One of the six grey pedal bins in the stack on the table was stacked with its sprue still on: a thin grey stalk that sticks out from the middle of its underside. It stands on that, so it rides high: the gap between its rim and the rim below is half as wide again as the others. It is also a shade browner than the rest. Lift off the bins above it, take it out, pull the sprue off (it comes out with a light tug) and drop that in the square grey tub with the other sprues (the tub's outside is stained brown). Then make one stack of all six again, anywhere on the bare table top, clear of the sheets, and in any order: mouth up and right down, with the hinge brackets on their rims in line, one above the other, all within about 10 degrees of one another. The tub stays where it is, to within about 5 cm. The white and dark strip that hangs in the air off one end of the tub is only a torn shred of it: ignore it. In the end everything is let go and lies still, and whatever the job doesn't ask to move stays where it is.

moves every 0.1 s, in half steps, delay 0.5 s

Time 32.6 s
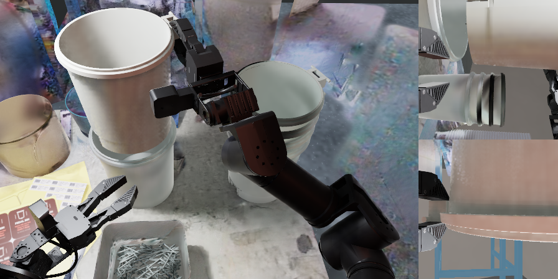C549 R485604420458500591500400500032e571653321 L456675367566500575575497434036e400699238

R525494468498494504490
R520498480
R517502483496498502490
R515502485
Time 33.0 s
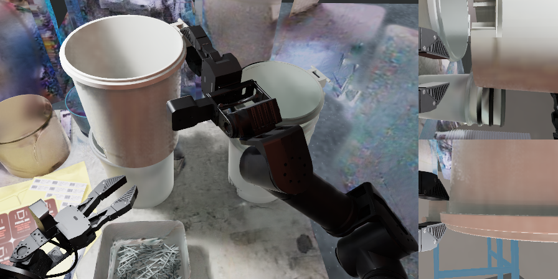C549 R490604411454503589502400505032e579655318 L456675367566500575575497434036e400699238

R515500489
R513502489498500500490
R513502489498498500490
R513500489498498502490
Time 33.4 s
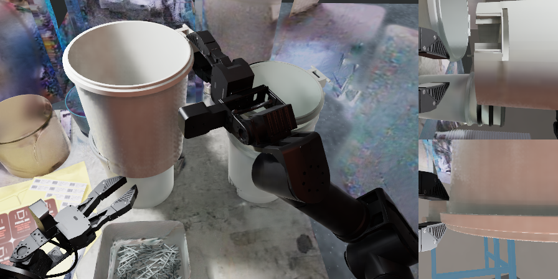C549 R493603405451504587504400507032e582656317 L456675367566500575575497434036e400699238

R513502489
R508504495
R508504501
R506504502
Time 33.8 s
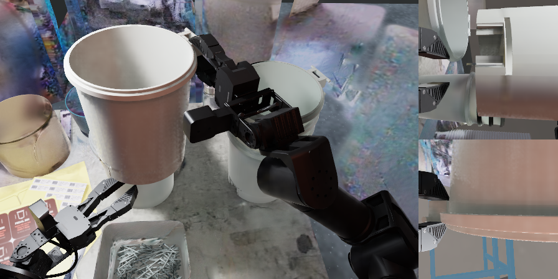C549 R494602402450505586504400508032e584657316 L456675367566500575575497434036e400699238

R506504502
R506504502
R506504502
R504502502
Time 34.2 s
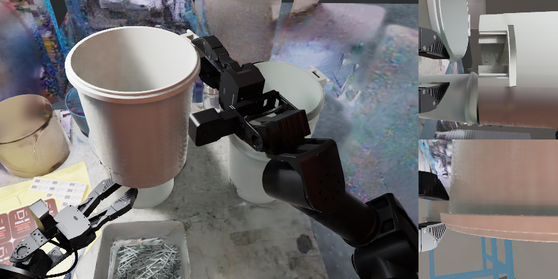C549 R495602400449505586505400508032e586657315 L456675367566500575575497434036e400699238

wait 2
L514488519
L531478537
L542468546502502498493
L544466548502502500493
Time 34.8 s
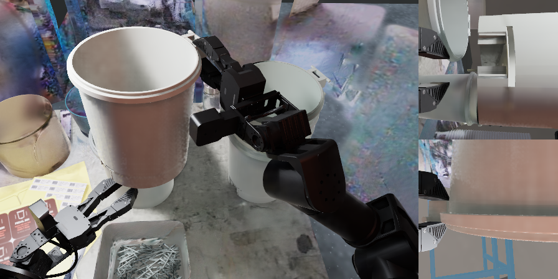C549 R496603401450505586505400508032e586657315 L456675367566500575575497434036e401699240

L537470543500500500491
L531472535500500500494
L518486520500500500471
L507492507502500500473
L500500502500500500482
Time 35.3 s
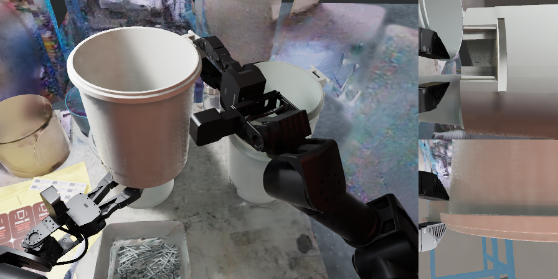C549 R496603401450505586505400508032e586657315 L463671376566500575575497434032e402700249

hold
hold
hold
L500510500
